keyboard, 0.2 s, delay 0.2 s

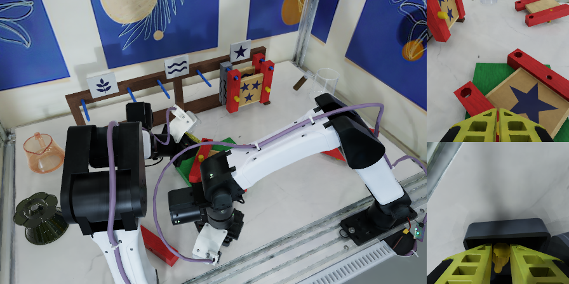R 24 676 368, 5 99 14, -92 -1 38, 14. L -38 574 570, 75 45 49, 55 0 -83, 0. Camera 693, 0 70 71, 100 0 0

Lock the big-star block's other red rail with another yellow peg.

R> x6
